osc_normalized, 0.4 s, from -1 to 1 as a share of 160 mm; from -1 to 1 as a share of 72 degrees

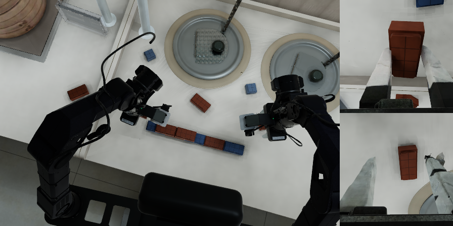R 338 -219 83, -1 12 -99, 96 27 3, 53. L 312 167 72, 11 -3 -99, -97 19 -12, 33. Camera 121 28 967, 22 4 -97, 20 -98 0

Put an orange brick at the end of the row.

[0.123, -0.139, -0.135, 0.009, 0.002, 0.106, -0.07, -0.110, 0.000, -0.254, -0.002, -0.001, 0.082, 0.64]
